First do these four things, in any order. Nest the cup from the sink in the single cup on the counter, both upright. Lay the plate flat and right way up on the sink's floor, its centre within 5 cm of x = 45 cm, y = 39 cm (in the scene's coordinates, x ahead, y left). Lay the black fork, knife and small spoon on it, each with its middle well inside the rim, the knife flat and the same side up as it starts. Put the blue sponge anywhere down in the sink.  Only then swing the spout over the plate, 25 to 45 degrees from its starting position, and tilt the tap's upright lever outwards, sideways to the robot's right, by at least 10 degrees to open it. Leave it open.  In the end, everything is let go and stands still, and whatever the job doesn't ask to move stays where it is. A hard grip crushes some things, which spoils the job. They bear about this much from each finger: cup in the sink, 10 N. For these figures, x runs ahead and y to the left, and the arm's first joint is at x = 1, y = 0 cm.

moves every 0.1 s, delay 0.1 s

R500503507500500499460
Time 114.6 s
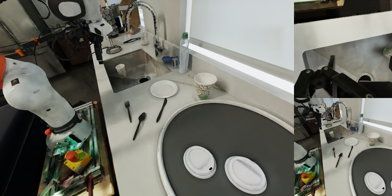C543 R417568412473594522478472594088e352473316

R499506514499499499460
R498512529498499497460
R497517542497498496463
R496522561496498495472
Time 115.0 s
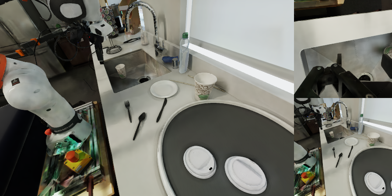C543 R417570415476595520476474594063e354472318

R495526575495498495481
R495531587495497495490
R495535594494497496500
R497538597493496495500
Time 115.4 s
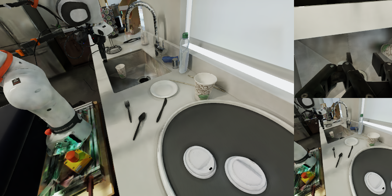C543 R415577433484597516471480594039e365467330

R499539599493497495500
R500539601493497496500
R501539602494498496500
R501539603495498496500
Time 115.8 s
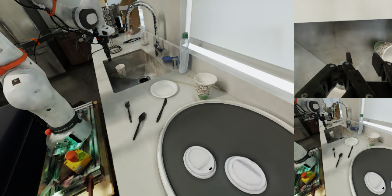C543 R413588458492599507464490593039e385468352

R500540604495498496500
R499546596495499497500
R500551587494499497500
R505553568495500497500
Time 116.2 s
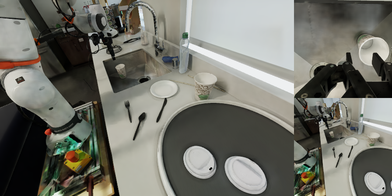C543 R411599484497600504460495592039e403479374

R508553553496501497500
R509543536497502498500
R509533524497502498500
R509519516498501498500
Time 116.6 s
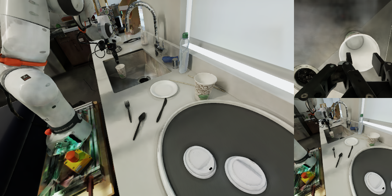C543 R411615498498600501459498591039e409494390

R508509512498501498500
R507502508499501497500
R506498506499501497500
R505497504499501497500
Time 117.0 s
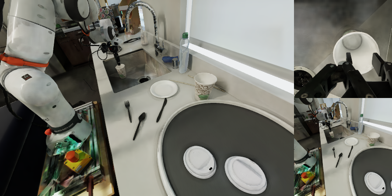C543 R412619500498600501460498591039e410498394

R505497503498501497500
R505498502498501497500
R505498502498501498500
R504499502
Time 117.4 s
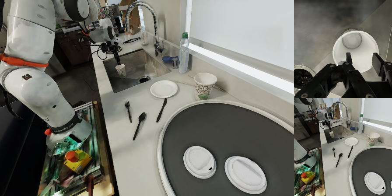C543 R412619501499600500460499591039e410498394

R503500501
R502501501
hold
hold
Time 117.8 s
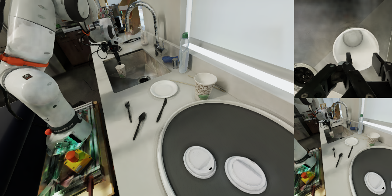C543 R413618501500600499460501592039e410499394

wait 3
R500501497
R500503495
R500505493
R500508493
